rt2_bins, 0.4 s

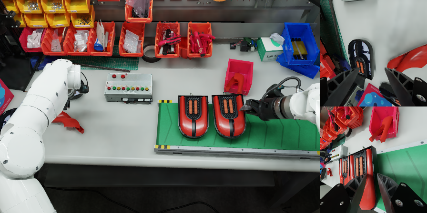R 524 -296 116, 44 49 -75, -5 -82 -57, 24. L 649 388 95, 39 33 -86, -91 1 -41, 60. Camera -9 -12 965, 56 2 -83, -2 -100 -4

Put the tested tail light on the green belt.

0 128 127 120 128 128 128 214 128 128 128 128 128 128 68
